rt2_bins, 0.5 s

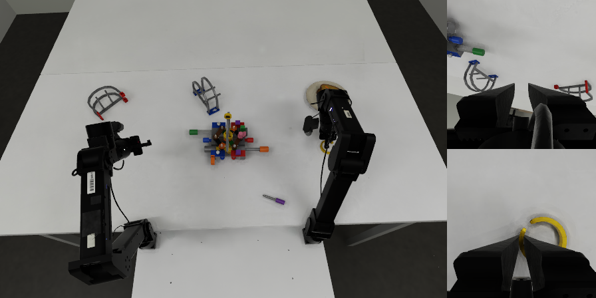R 352 -416 14, -12 -32 -94, -94 34 0, 7. L 271 305 173, 64 -14 -76, -2 98 -20, 20. Camera -170 9 908, 49 0 -87, -3 -100 -2

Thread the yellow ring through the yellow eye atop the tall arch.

0 128 127 152 128 128 128 255 128 128 128 128 128 128 196
